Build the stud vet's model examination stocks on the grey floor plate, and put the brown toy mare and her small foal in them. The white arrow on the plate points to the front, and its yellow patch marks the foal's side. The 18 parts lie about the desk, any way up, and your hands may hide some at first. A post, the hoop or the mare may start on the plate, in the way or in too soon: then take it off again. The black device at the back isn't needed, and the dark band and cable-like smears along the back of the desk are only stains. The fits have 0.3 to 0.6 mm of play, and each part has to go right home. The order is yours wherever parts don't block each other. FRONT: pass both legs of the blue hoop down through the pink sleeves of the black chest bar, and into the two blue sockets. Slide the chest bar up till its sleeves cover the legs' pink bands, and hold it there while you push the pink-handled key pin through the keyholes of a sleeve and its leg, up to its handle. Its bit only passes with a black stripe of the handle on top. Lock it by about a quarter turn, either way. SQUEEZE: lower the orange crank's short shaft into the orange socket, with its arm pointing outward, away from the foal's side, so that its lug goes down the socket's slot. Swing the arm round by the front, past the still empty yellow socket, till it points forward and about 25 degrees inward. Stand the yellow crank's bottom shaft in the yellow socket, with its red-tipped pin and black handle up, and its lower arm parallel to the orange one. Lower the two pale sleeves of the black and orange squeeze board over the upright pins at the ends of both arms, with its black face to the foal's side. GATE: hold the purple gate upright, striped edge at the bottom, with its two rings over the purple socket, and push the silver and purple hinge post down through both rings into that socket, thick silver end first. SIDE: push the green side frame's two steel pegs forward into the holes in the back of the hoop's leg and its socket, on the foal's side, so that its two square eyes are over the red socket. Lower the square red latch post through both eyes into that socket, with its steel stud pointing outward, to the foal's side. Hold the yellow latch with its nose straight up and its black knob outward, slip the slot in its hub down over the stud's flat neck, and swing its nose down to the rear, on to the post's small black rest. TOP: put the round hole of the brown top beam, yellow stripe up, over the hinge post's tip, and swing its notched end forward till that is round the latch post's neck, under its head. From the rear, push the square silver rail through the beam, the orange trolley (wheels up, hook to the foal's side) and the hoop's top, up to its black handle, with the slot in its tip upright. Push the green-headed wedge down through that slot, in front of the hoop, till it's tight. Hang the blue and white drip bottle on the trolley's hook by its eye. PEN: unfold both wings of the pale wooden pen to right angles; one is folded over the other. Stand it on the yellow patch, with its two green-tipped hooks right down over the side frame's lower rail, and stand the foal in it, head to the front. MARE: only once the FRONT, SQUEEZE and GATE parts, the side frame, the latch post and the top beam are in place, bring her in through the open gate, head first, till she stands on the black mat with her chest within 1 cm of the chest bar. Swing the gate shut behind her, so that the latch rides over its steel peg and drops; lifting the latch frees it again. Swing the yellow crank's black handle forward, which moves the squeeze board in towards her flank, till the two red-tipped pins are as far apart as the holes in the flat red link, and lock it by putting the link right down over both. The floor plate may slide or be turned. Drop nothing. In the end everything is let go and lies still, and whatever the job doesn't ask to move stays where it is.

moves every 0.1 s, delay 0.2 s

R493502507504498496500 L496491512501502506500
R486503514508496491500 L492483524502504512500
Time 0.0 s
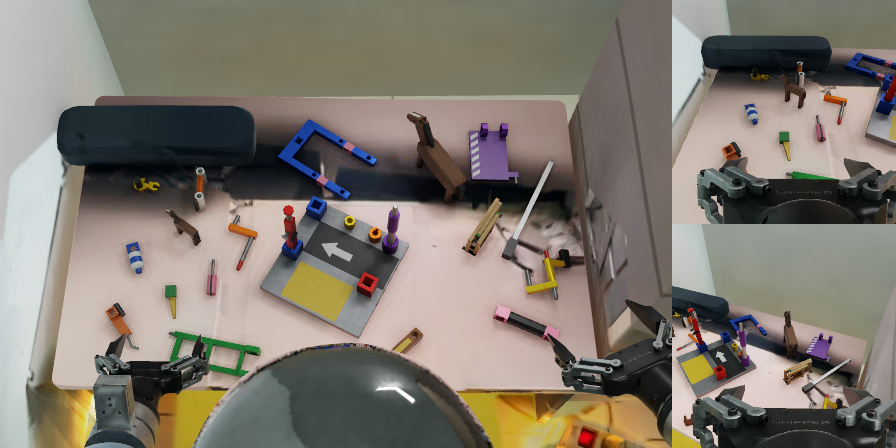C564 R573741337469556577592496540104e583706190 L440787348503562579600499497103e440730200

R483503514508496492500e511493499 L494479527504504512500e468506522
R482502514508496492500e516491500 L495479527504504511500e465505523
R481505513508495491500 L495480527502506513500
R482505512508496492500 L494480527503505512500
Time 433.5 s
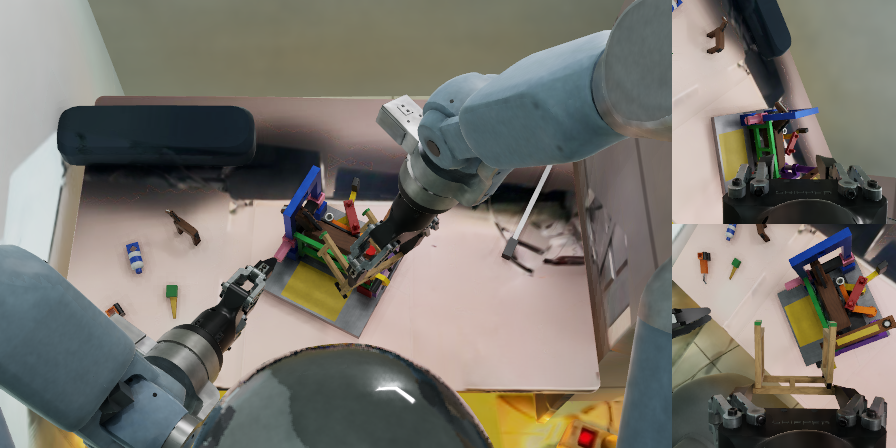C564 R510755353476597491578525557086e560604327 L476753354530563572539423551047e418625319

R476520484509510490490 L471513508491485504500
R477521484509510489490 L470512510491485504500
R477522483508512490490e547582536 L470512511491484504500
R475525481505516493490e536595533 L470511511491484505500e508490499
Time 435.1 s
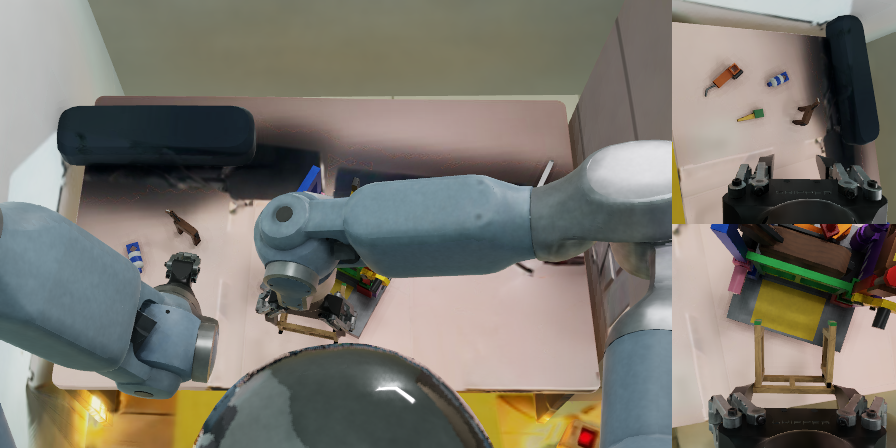C564 R489786347498600495597501474086e575681337 L452764358495582557517445582047e421618317

R498505507497507501490e500523490
R497504505497505501490
R496504506497505502490
R498505507498505501490e498519491
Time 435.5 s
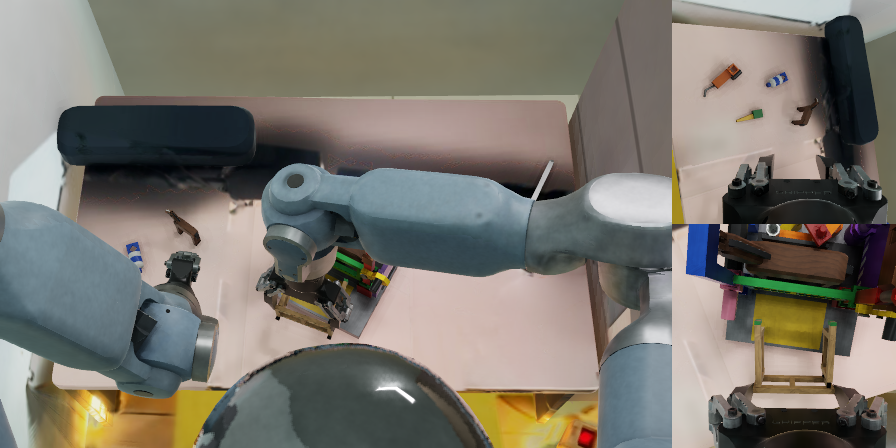C564 R488789352495599490593501462086e575691333 L452763358495582557517444581047e422618317

R498504505498505501490e498523489
R495504501497505502490
R497503504497504501490
R497503505497504501490
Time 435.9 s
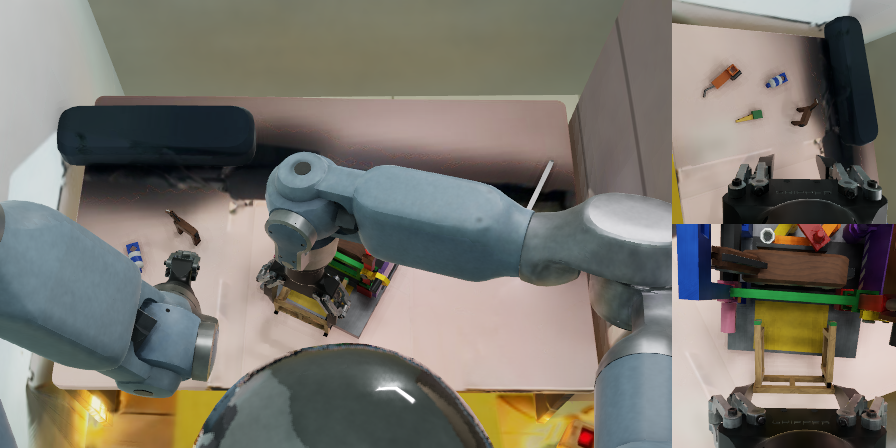C564 R488791354493599488590501457086e575696330 L452763358494582557517444581047e422618317

R498503503499503501490e497516492
Re498515492
R497501496
R498499499
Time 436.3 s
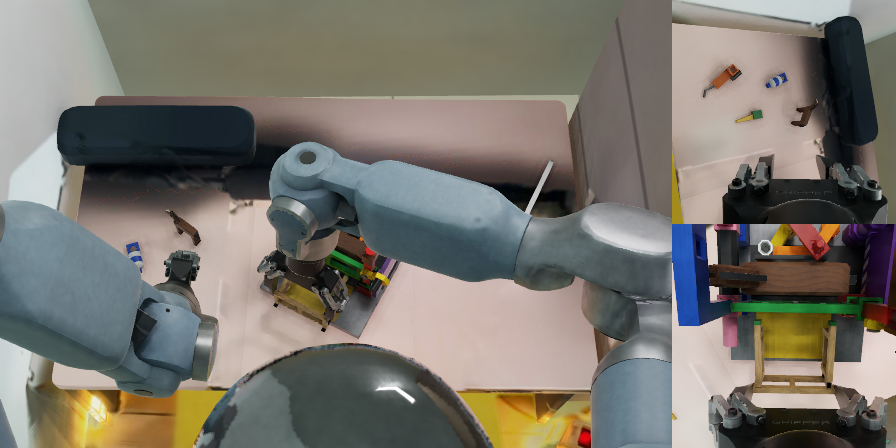C564 R487792355491599486588501453086e574699329 L452763358494582557517444581047e422618317

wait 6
R503500505
R505500509
R507500510
R505500507
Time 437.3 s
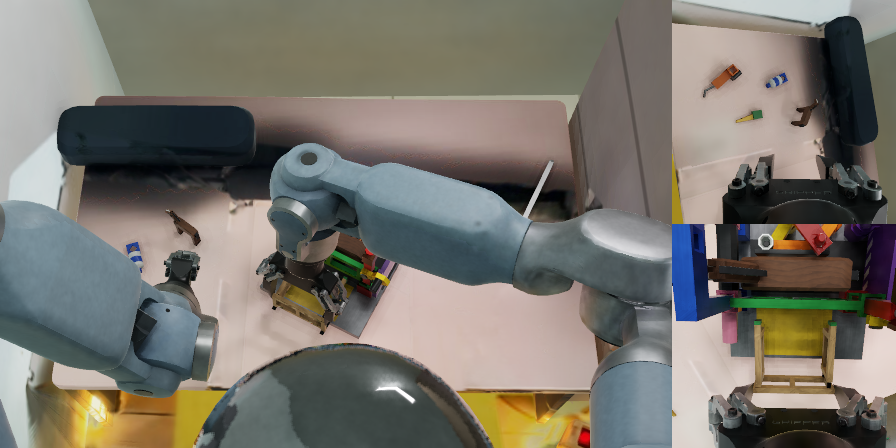C564 R488792356491599486589501454086e574700328 L452763358494582557517444582047e422618317

R505500506e498507496
R505500507500500499490e497508496
R503502504
R502502504
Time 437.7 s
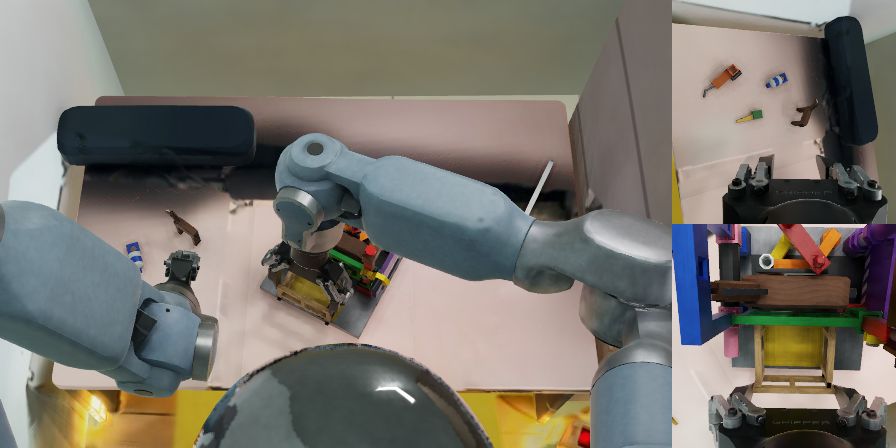C564 R489791359492599486589501454086e574700328 L452763358494582557517444582047e422618317

R504501506
R504501505
R502500503
R501500502
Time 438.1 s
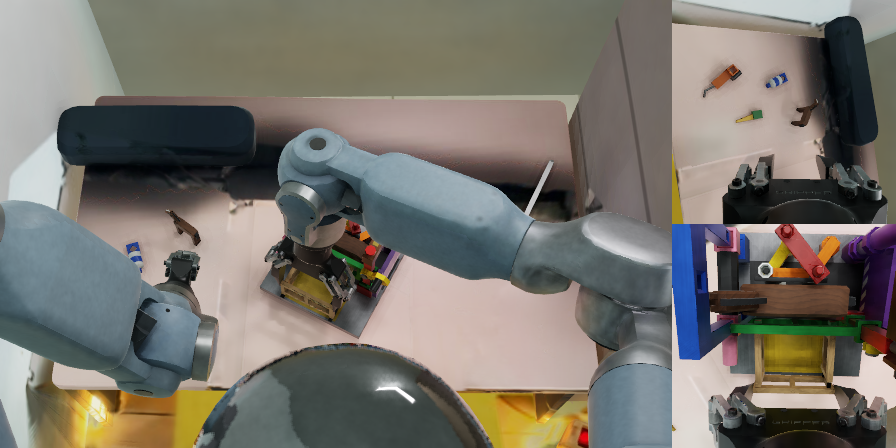C564 R490792360492599486589500454086e574701328 L452763358494582557517444582047e422618317

R501500502
hold
hold
R501500502
R501500502
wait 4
R500501501
R500502501
R501503500
R501503500
R501504500
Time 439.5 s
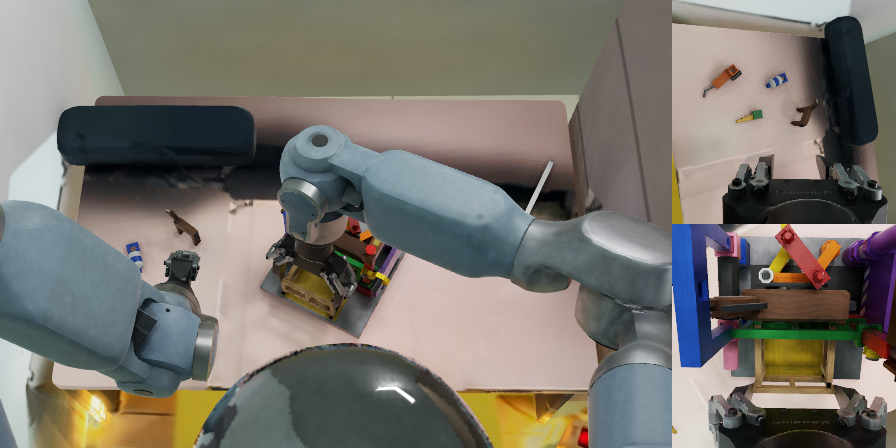C564 R490792361492599486589501454086e574701328 L452763358494582557517444582047e422618317

R501505500
R501507499
R502508499
R502508499e497508496
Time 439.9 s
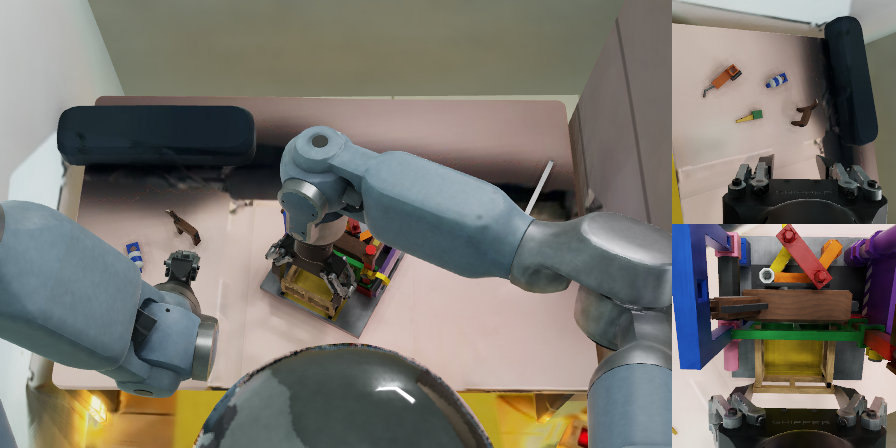C564 R490793361491599486589501454086e573702327 L452763358494582557517444582047e422618317

R502506499e497507496
R502503499
R502503499
R502503499
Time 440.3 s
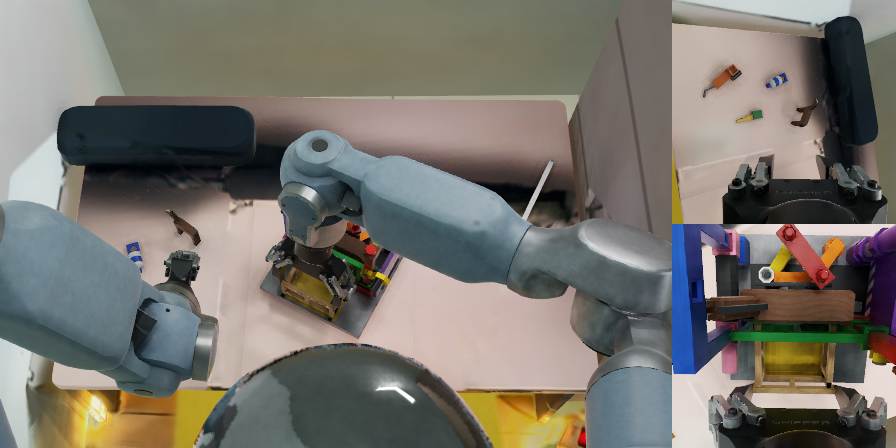C564 R490794361492599486589501454086e573703326 L452763358494582557517444582047e422618317

R502503499
R502503499
R502503499
R502503499
R501501499 L495499498496493498483
R500500500 L491498496492486496483
R500500500500500500516 L492494501492483495488
R500500500500500500516 L492493501492483494500
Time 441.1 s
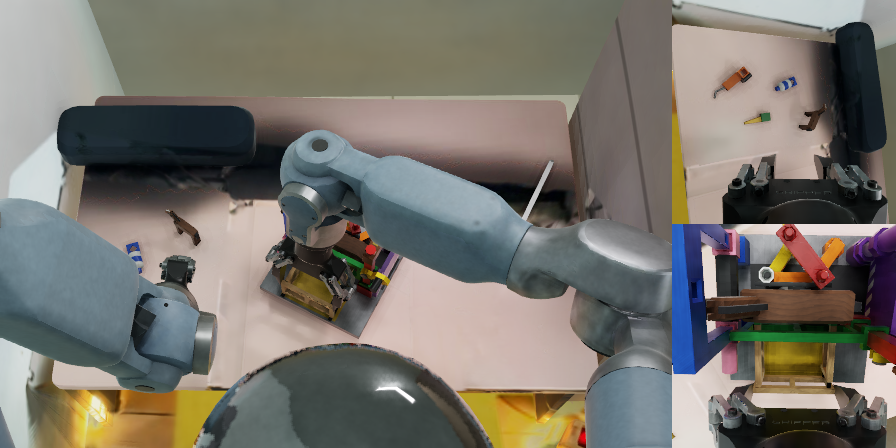C564 R490794361492599486589501454086e573703326 L449764356491586550506450586034e420617316

R502486502500500500514 L491493501493484494500
R503472503500500500505 L491494501493484495500e498487491
R501468505503496499460 L491494500492484495500e503487493
R499473503506491498460 L489494502492484495500
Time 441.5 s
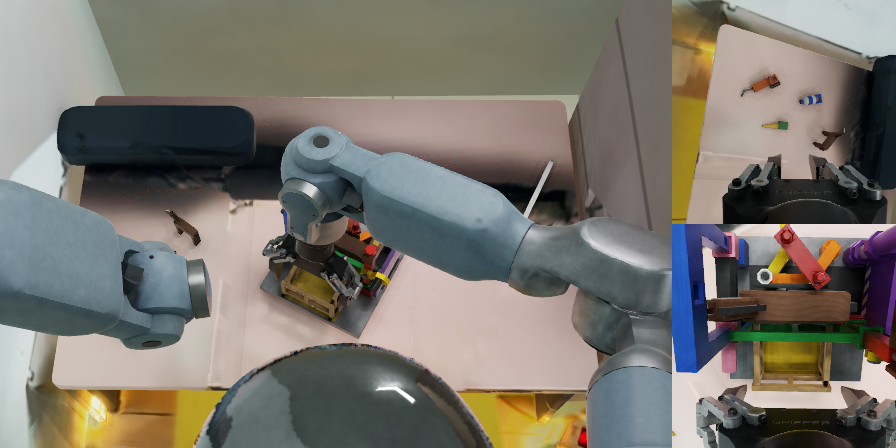C564 R491788363492599487589501454096e574701328 L445762354488593534477464590031e415612311

R498483500508486497460 L487495501492483495500
R498490499509483496468 L488496501492483496500
R498494497509482496480e500481510 L491497500492483495500e506493498
R497493498509483496490e501477512 L493497500493483495500e510492499
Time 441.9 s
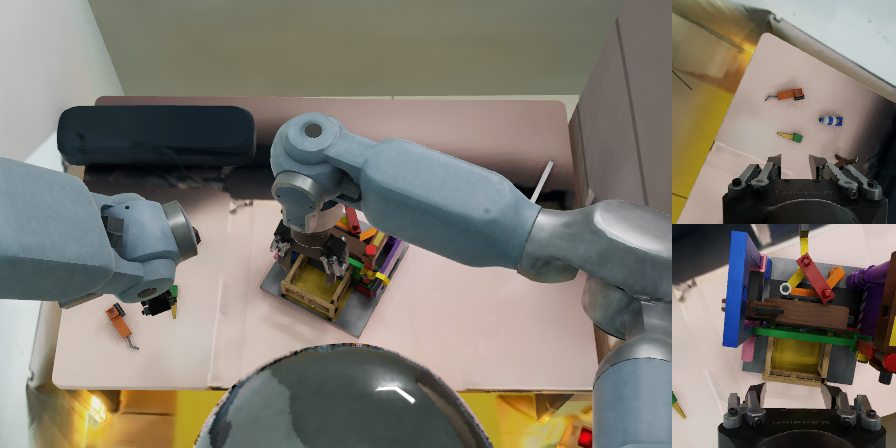C564 R490781364496600496595502469050e575696330 L441761353488597520456476587031e415610309

R499492500510483495500 L490499499493483497500
R498493499510482495500 L492501497493483497500
R496494497510482496500 L494504495493483496500e505501503
R495494497510483496500e499472512 L496505493492483496500e510500505
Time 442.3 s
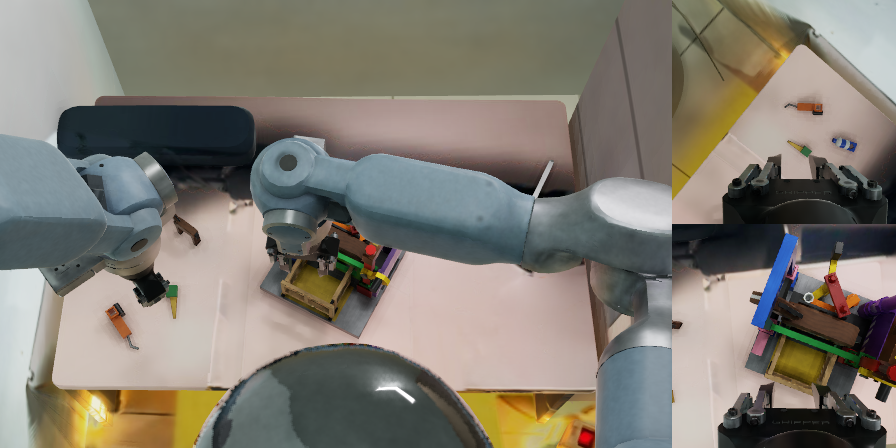C564 R489777365501599513600499497040e575687334 L438761350492600505431491572031e416609309

R497494497509483496500e497466514 L494505494492483497500
R499492500510482495500 L495506494493482497500
R497495498510482495500 L495506493493482497500e505505505
R496497496509483496500e495478507 L495506492492483497500e508504506
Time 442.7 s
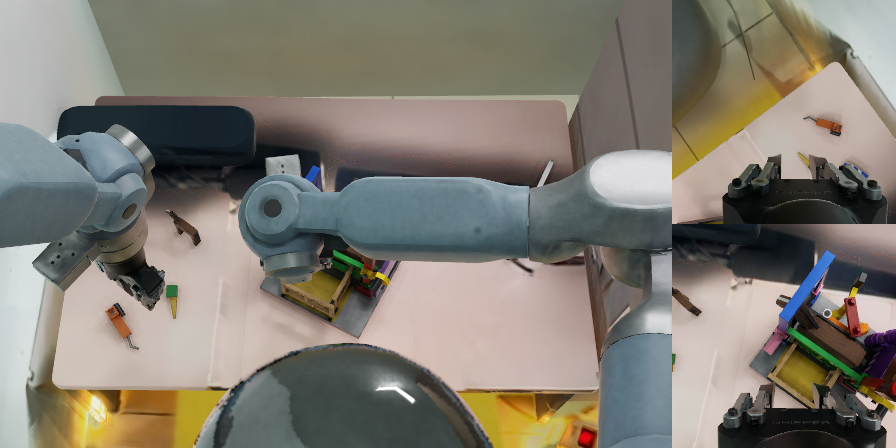C564 R488775366502597526598494517040e574680337 L438763348498600494417502555031e417610310

R496499496509483496500e494475508 L494506493492483497500
R498498499510482495500 L494507492492483497500
R498501496509482495500 L495507492493482496500e503507506
R497502496509483496500 L496506492493482496500e506507506
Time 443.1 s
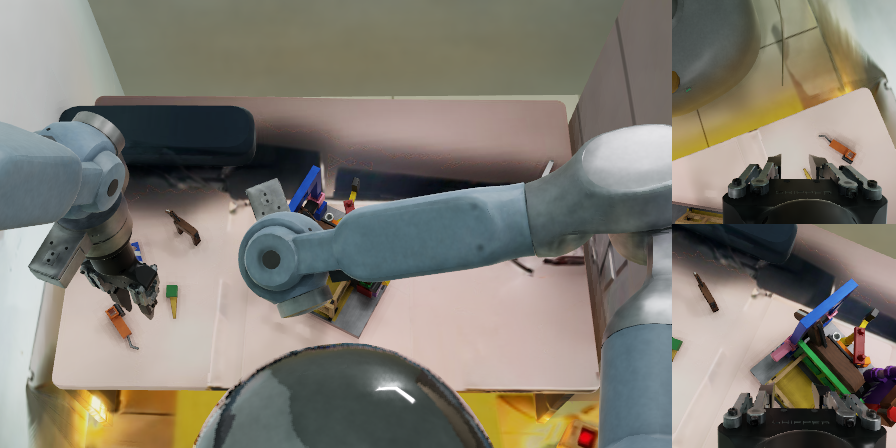C564 R487773366498591542589483541040e573673339 L437765343509598482405514528031e418613313

R497502496509483496500 L492509494493482499500
R497502496509483495500e495487504 L492511496494482499500
R498502496509483495500e494487504 L490516499497482501500
R497501497510483496500 L488519502499481503500
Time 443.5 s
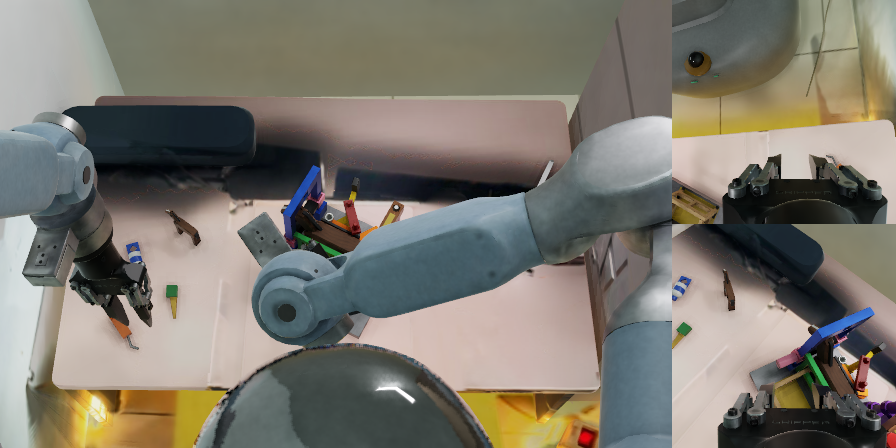C564 R485773367492585552578473557040e572670340 L436768342517596478402519504031e418616315

R498502496509483495500 L487522505502482505500
R498503496509483495500 L485524508504483507500
R497502497509483496500 L485526507504483508500e492515504
R499503496508483495500 L486527506504484508500e488518503
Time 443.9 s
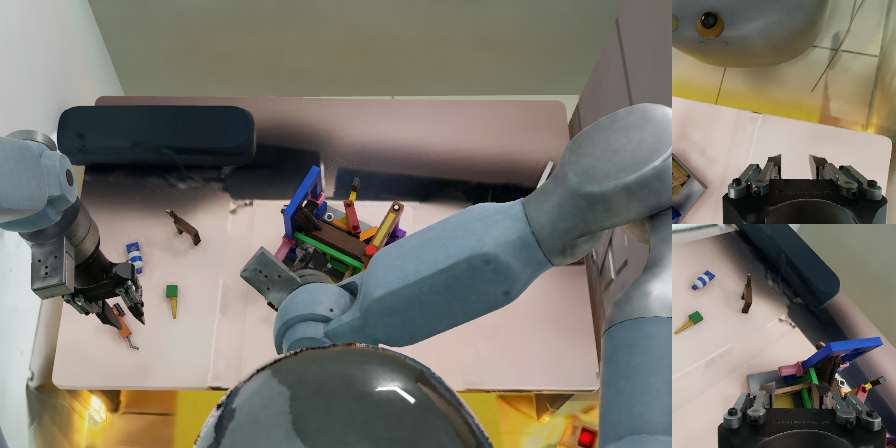C564 R483773367482577561561460568040e571666341 L431776345517598486404513476031e418621317

R499502497509483495500 L491527507504483506500
R498501497509483496500e503498499 L492527508505484507500
R499502496508484496500e504499499 L489526509505485508500
R502503497507487496500 L492522507504487506500e493520504
